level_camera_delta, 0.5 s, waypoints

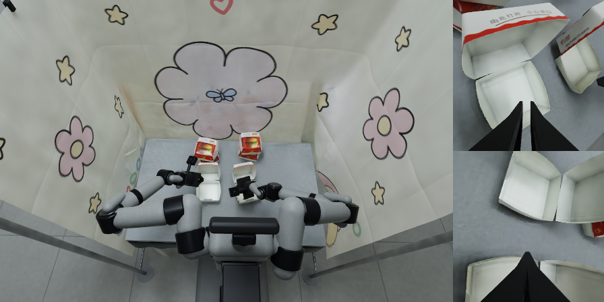R 48 1206 487, -62 75 23, -22 -44 87, 0. L -121 1180 525, 55 78 30, 83 -45 -34, 8. Camera 1326, 0 86 51, 100 0 0

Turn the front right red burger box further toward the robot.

R567497519492490488500 L564503487504531512492
